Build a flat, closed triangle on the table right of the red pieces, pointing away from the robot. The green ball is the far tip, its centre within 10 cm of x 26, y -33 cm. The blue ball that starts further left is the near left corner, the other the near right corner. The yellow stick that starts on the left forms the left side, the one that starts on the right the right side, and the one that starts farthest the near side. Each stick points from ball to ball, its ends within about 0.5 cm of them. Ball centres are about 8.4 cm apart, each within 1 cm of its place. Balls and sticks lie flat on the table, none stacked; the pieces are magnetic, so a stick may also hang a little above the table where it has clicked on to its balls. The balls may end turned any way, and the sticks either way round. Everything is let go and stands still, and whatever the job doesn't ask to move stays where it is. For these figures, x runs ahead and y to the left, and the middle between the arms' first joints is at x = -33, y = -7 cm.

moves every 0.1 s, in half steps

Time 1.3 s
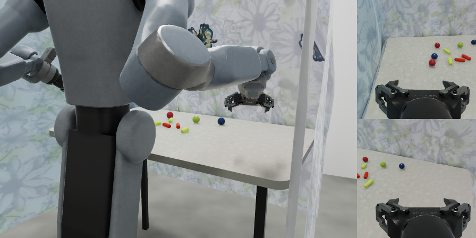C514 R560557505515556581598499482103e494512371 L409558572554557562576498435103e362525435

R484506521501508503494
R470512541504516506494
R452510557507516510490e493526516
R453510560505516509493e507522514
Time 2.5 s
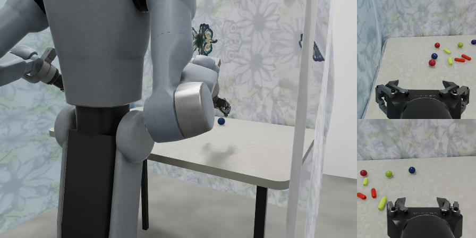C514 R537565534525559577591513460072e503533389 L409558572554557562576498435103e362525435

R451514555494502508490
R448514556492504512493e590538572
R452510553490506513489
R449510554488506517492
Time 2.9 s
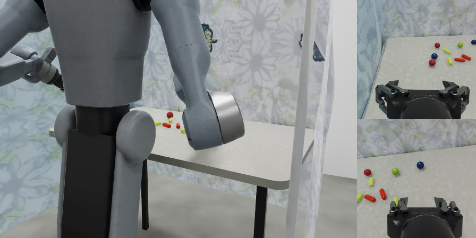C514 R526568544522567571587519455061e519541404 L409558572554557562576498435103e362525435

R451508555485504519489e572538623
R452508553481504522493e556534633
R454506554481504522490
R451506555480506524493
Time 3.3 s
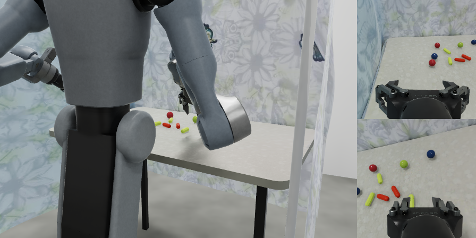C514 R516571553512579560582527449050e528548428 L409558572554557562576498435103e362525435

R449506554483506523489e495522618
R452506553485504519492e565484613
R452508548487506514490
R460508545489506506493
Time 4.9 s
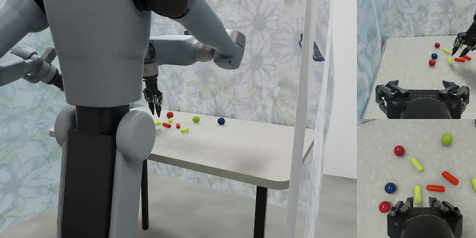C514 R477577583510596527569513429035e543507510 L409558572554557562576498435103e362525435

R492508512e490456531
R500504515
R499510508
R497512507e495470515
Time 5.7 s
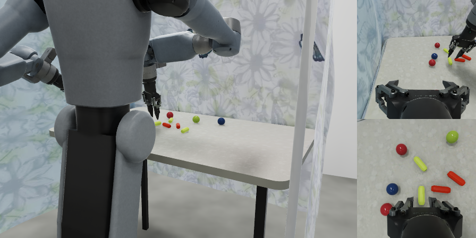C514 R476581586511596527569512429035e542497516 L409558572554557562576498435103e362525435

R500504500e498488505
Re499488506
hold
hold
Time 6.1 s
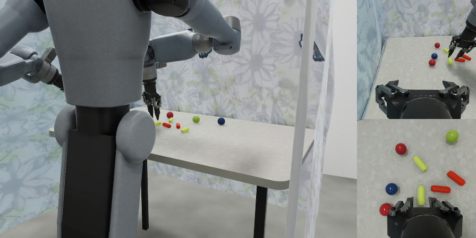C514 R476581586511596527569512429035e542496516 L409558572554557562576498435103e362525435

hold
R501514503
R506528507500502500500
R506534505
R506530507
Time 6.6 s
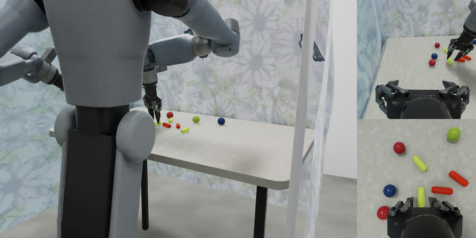C514 R477585587511596527568512428035e541498516 L409558572554557562576498435103e362525435

R503520503498500499492
R502512501498500499492e496492505
R500504500500500500490e499488506
R502500501501500498494
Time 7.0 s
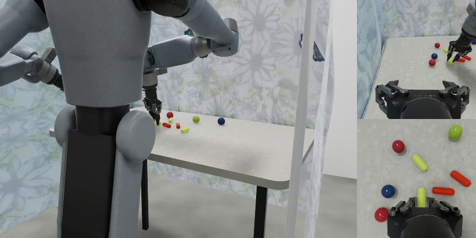C514 R477588588511596526568512428026e540497517 L409558572554557562576498435103e362525435

R500500500500500500481
R498500499500500500484
R500482500500500500489
R500466500500500500491
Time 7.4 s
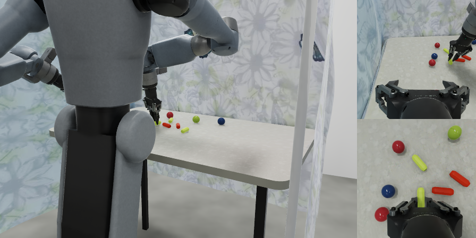C514 R477586587512596526568511428017e541496517 L409558572554557562576498435103e362525435

R508446501500500500491
R517436501498502499491
R537442501
R548454500
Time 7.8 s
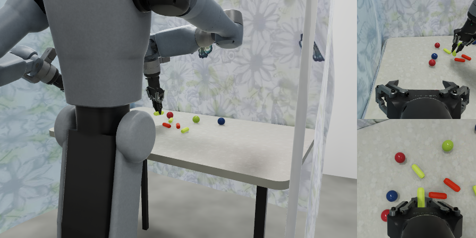C514 R482575588512596525568511427017e545491516 L409558572554557562576498435103e362525435

R565474497499502497490
R564482498
R567492497498502499490
R569496498498504499490
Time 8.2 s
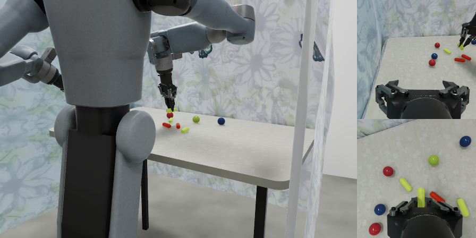C514 R496572587514596524566509426017e553488511 L409558572554557562576498435103e362525435

R569498498
R567498497498502499490
R569498498497504497490
R568498500
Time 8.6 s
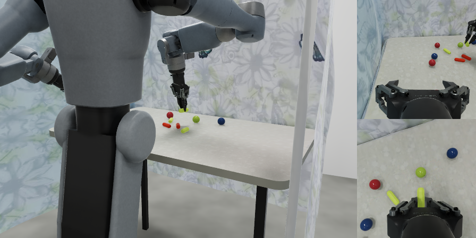C514 R509572587516596522565507424017e559486506 L409558572554557562576498435103e362525435

R571498499498504499490
R573500498
R571498499499504497490
R572498500
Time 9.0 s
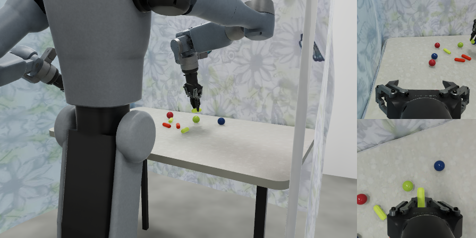C514 R523572586517596521564505423017e565485500 L409558572554557562576498435103e362525435

R571498499498502499490
R575500499496504498490e519506473
R573500498e516508474
R572502497498504499490
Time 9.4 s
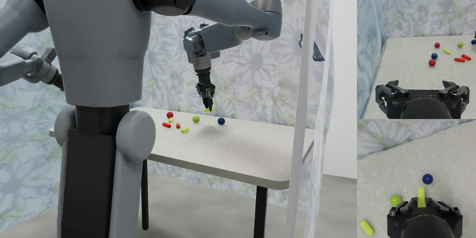C514 R538572586518596519562503422017e568485495 L409558572554557562576498435103e362525435

R573502498499504497490
R572500500499504497490
R572500500499504497490
R575504499
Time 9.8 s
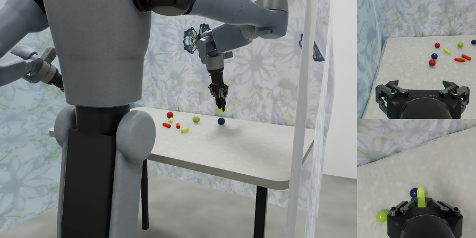C514 R551572585520596518561502421018e571484491 L409558572554557562576498435103e362525435

R573512498498504499490
R572520497
R545514498e501514492
R533524495496504498490e497520497
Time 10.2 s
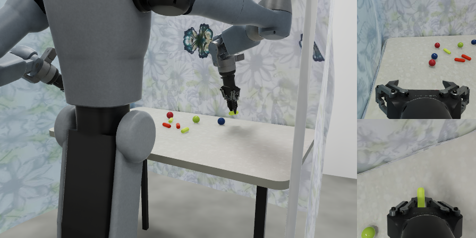C514 R563575585521596516559501419018e572485488 L409558572554557562576498435103e362525435

R525530498
R528532497
R516518498
R510518498
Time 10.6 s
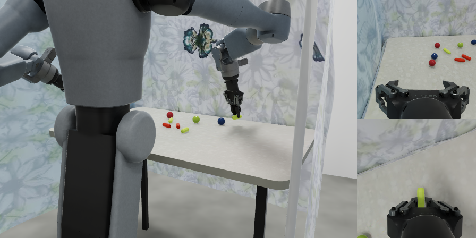C514 R567580585521597516558500419018e572487488 L409558572554557562576498435103e362525435

R505520498
R503524497
R503518499
R503514499
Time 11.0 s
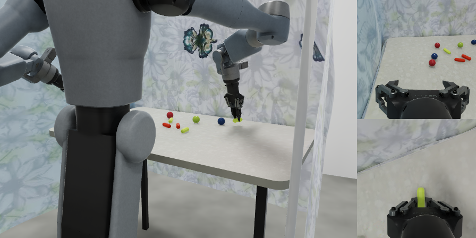C514 R567583585521597515558500419018e571488488 L409558572554557562576498435103e362525435

R501514498
R498516499
R498514499
R500514500
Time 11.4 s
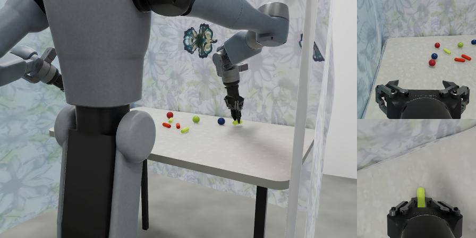C514 R567586585521597515559500419018e571489489 L409558572554557562576498435103e362525435

R502508501
R500504500
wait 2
R500506500
R500510500
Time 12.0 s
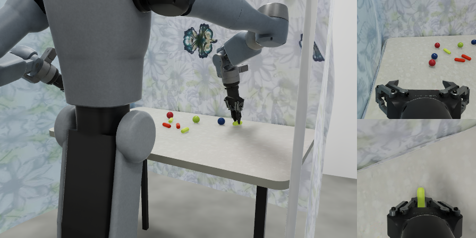C514 R567587585521597515559500419018e571490489 L409558572554557562576498435103e362525435

R501508498499500497514
R501504498499502497513
R498502499500500500511
R500500500
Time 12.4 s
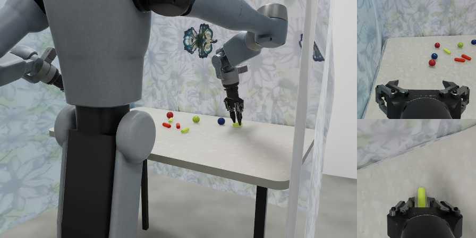C514 R567587585522596515558500419029e571490489 L409558572554557562576498435103e362525435

R499482497
R499466497
R485448495500494500500
R467442490499490502500
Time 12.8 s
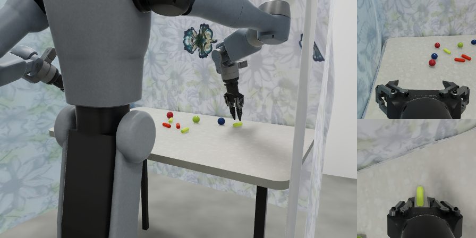C514 R566581584521597515560499420029e572488488 L409558572554557562576498435103e362525435

R448452483499488502500e511492485
R441464480499486502500e508498486
R433480474498484504500
R432488471498486504500
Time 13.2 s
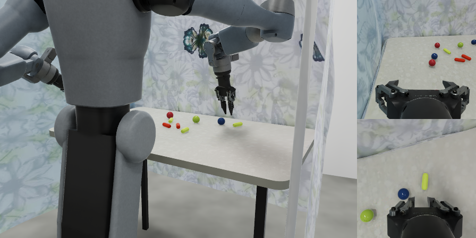C514 R555574579519597515567499426029e574486485 L409558572554557562576498435103e362525435

R432494471499486502500
R430498470499486502500
R433500469497486501500
R433500469497484503500
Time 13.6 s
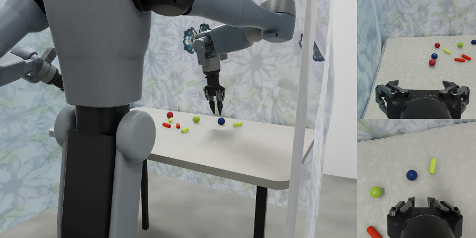C514 R542574574516597516573499432029e574486485 L409558572554557562576498435103e362525435

R430500470497484503500
R431502469497484501500e499488508
R431502469499484502505e497486512
R432498471499484502505
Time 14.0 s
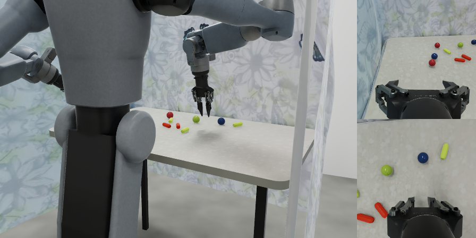C514 R529574568513598516580499440032e573485486 L409558572554557562576498435103e362525435

R432500471497486503500
R430502470497486503500
R437508474497488501500
R445512475497490501500e491490520
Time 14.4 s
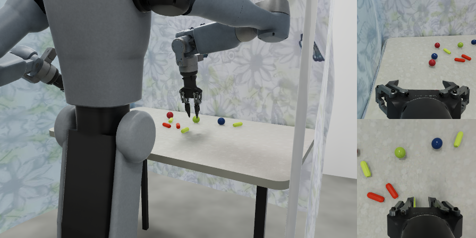C514 R516575563511598515585499447034e572486489 L409558572554557562576498435103e362525435

R458510481499492502500e494484519
R472510489500494500500
R475512491500494500500
R477514492
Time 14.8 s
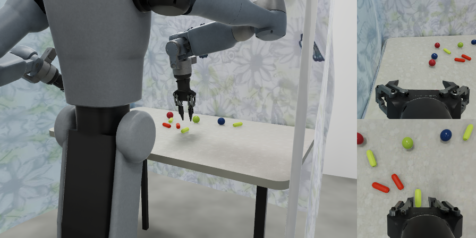C514 R510577561510598515587499450034e570485492 L409558572554557562576498435103e362525435

R485510493
R488510497e497486512
R492512499e497482512
R496512500
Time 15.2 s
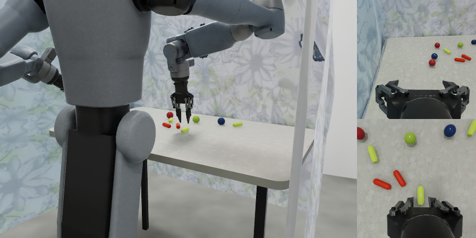C514 R508579560510598515587499451034e569484494 L409558572554557562576498435103e362525435

R498508499
R499508502
R499510502
R500508500
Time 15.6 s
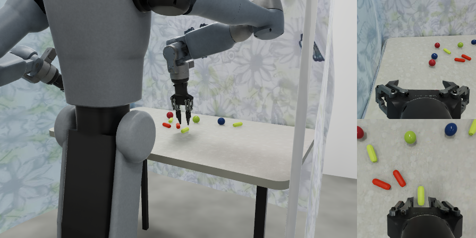C514 R508581560510598515587499451034e569484494 L409558572554557562576498435103e362525435

R500504500
hold
hold
R501516503
R501530503500498500500
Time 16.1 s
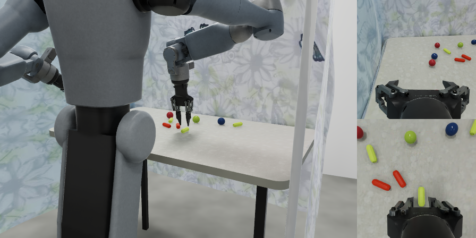C514 R508583561510598516587499451034e569485494 L409558572554557562576498435103e362525435

R502532501
R504528502
R503518503
R502510501
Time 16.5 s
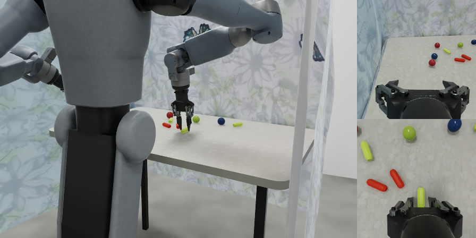C514 R509588561510598516587499451034e568487494 L409558572554557562576498435103e362525435

R499504502499500502489
R498502499499500502489
R501502498500500500477
R500500500500500500483
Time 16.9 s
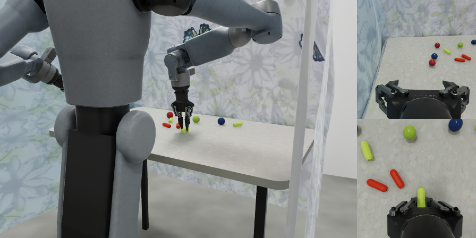C514 R509588561509598515587499452018e568486494 L409558572554557562576498435103e362525435

R500482500500498500489e504484502
R501464498500498500491e506476501
R515446507500494500492
R526442510500490500491
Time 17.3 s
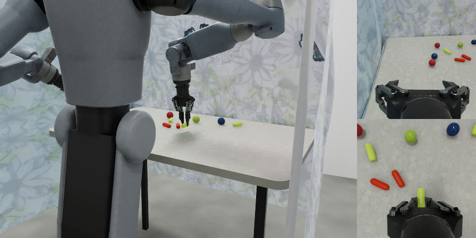C514 R510581561508599515589499454017e570482493 L409558572554557562576498435103e362525435

R547448517503488499490
R553460518501486498490
R562474519500486500490
R564482523502486501490
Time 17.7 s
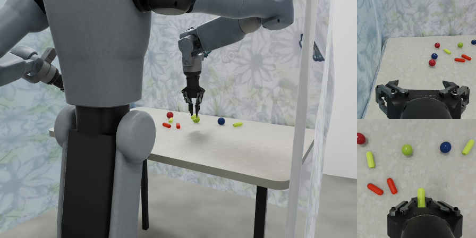C514 R521574564507599516593500464017e574477488 L409558572554557562576498435103e362525435

R573490522503488499490
R571494523501488498490
R572498521500486500490
R573500522500486500490
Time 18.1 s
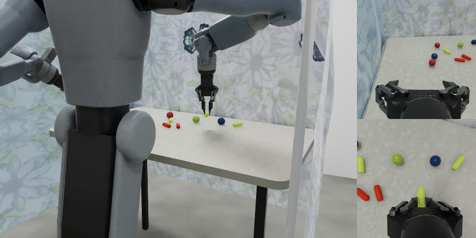C514 R534573568504598517597500475017e576473483 L409558572554557562576498435103e362525435

R576500521501488498490
R572498521501486498490e487380525
R578494522499486497490e471354540
R588490524501486494490
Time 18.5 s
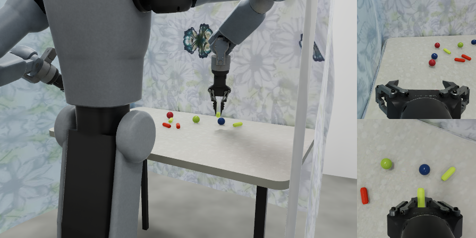C514 R546574573501598518599501486017e574455487 L409558572554557562576498435103e362525435

R588492524500486496490
R579498518499486497490e459430536
R584496523501486494490
R582500522502488496490
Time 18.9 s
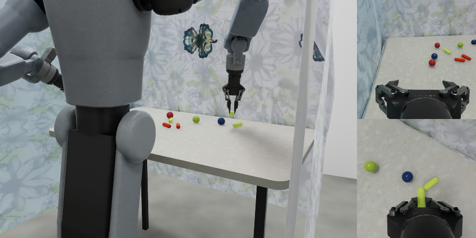C514 R561574577500598518600500497017e568444493 L409558572554557562576498435103e362525435

R574508520501488498490e481496527
R572514521501488498490e480502530
R546508514499494497490
R537518510499496497490
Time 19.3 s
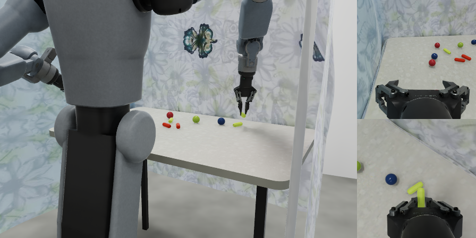C514 R571576580500598518600500504017e564444497 L409558572554557562576498435103e362525435

R526526510500492500490
R532530508501494498490e475508535
R522516505e469490534
R514512504499496497490
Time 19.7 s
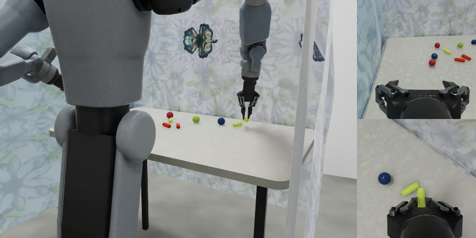C514 R575581581499598517600500508017e561446502 L409558572554557562576498435103e362525435

R511514505
R510520502500496500490
R504514502e477498522
R504510502e473492525
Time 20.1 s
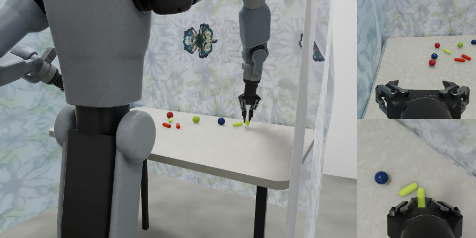C514 R576584581498598517599500510017e559448505 L409558572554557562576498435103e362525435

R505510502
R505510502
R502512501
R500510500e484500515
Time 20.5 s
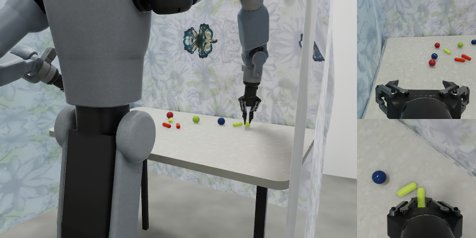C514 R576587581498598517599500510017e557448507 L409558572554557562576498435103e362525435

R499506502e485496513
hold
R503498503
R504498502
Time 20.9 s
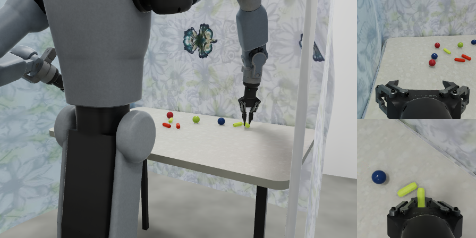C514 R576587581498598517599500510017e555448509 L409558572554557562576498435103e362525435

hold
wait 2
R504500502
R506504501
R504504500500500500514
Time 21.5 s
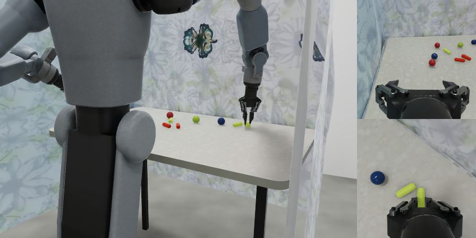C514 R577587581499598518599500510018e555448509 L409558572554557562576498435103e362525435

R501504498500500500514
R500500500500500500511e490494508
Re486494511
R498482499
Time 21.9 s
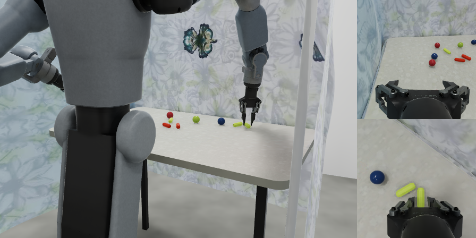C514 R577587581499598518599500510029e554447510 L409558572554557562576498435103e362525435

R498464499
R486448502503502499500
R472444503504504500500
R453454503504506502500
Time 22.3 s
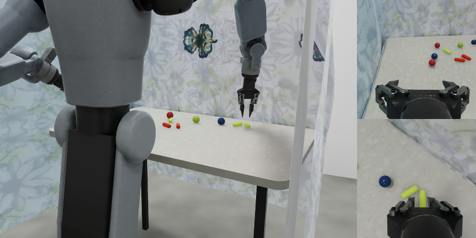C514 R574577583500598520600498508029e553439507 L409558572554557562576498435103e362525435

R441464504504506502500
R430480504504504502500
R426488508505502502500
R424496507505504502500
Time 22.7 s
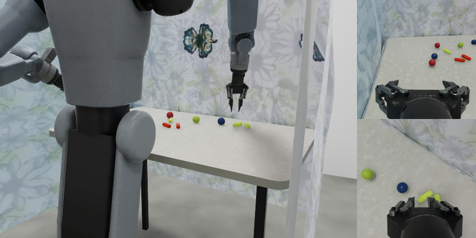C514 R562572585500597524600499504029e551433506 L409558572554557562576498435103e362525435

R427500506504504502500
R427502506504504502500
R428502509506504501500e500500500
R427502506506504501500e505504498
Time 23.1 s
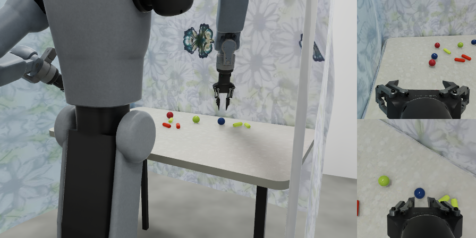C514 R548571588501596529600498501029e549431507 L409558572554557562576498435103e362525435

R423504505505506502500
R426506504504506502500
R425506506504504502500e506518505
R427506506504504502505e517526501
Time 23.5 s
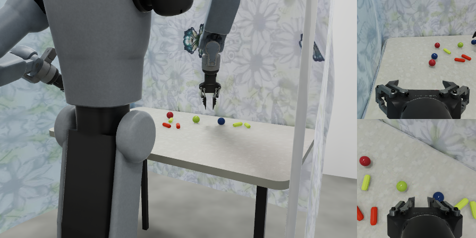C514 R534571590502594533600498497030e549433508 L409558572554557562576498435103e362525435

R428508505505506502505
R425506506505504502500
R426506504504504500500e509536509
R429506505504504500500e519548506
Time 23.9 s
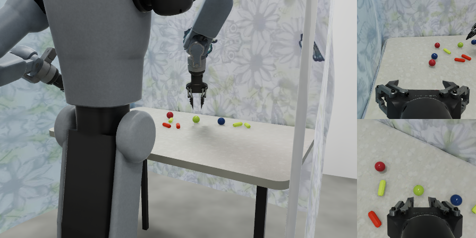C514 R521571593504593537600498494034e550438509 L409558572554557562576498435103e362525435

R425508506503506503500
R425508506504506502500
R424508507504504500500e501552518
R428514505503502499500e510570516
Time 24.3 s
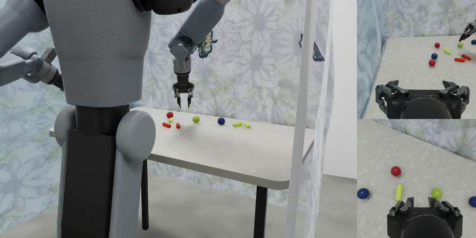C514 R507571596506591541599498490034e550446513 L409558572554557562576498435103e362525435

R429520505503504503500
R454514504
R466516507500502500500e500548511
R471520511501504498500e501562512
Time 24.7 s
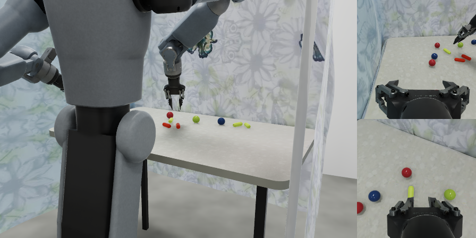C514 R498573598507590543599499488034e549455515 L409558572554557562576498435103e362525435

R462526507
R477518503
R487516505502502501500e501536503
R491520505e504544502
